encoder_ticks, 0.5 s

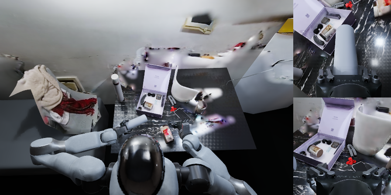R joints -88 38 18 137 59 -34 37, 426 -218 193, 82 13 -56, 16 -99 0, 102. L joints 17 -21 63 -126 -39 37 -15, 410 123 95, 57 -36 -74, -81 -38 -44, 63. Camera -84 -23 1309, 52 1 -85, 0 -100 -2
1048,2483,2257,3609,2721,1661,2469,102,2246,1803,2760,615,1605,2471,1878,63

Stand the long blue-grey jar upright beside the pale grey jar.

1048,2483,2257,3609,2721,1661,2469,102,2094,1834,2813,649,1872,2473,2165,22
